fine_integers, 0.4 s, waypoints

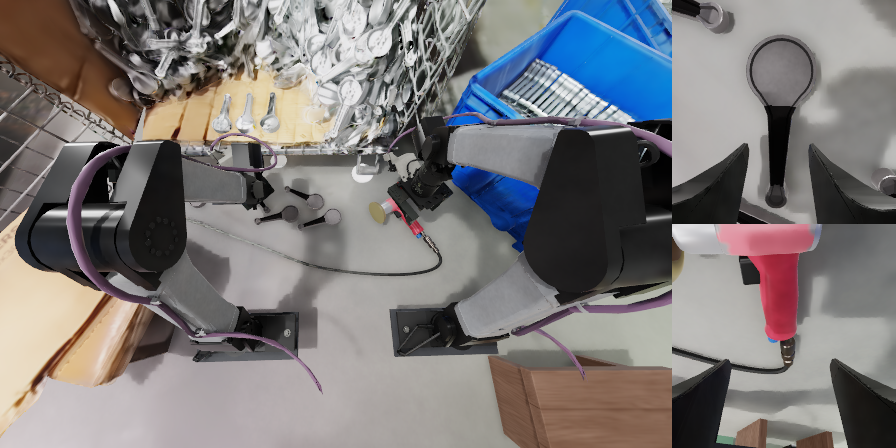R 285 -214 89, -2 0 -100, 51 -86 -1, 78. L 383 268 39, 48 42 -77, 64 -77 -2, 46. Camera 74 11 641, 32 1 -95, -3 -100 -2
28530,-21445,8861,-30282,-8329,263,7827,38341,26769,3905,-25783,-9188,-9217,4597

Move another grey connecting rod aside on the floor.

28527,-21451,8879,-30280,-8328,270,7810,38506,27130,1856,-26197,-8829,-9059,4642
